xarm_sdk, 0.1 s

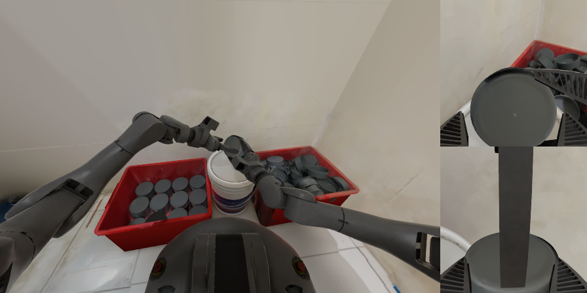R 592 -51 533, 94 31 -16, 30 -49 82, 104. L 596 -17 550, 46 -66 -59, -81 -58 2, 119. Base. Camera 41 26 983, 78 0 -62, 0 -100 -1
right.set_servo_cartesian([592.4, -50.6, 532.8, 100.9, -33.6, 102.4])
right.set_gripper_position(738)
left.set_servo_cartesian([596.3, -16.5, 549.6, 178.1, -54.0, -52.7])
left.set_gripper_position(840)
base.move(0.0, 0.0, 0.0)

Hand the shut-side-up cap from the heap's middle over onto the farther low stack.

right.set_servo_cartesian([592.4, -50.7, 532.9, 100.9, -33.5, 102.3])
right.set_gripper_position(697)
left.set_servo_cartesian([602.7, -26.2, 541.8, 177.5, -54.1, -52.6])
left.set_gripper_position(850)
base.move(-0.1, -0.1, 0.0)
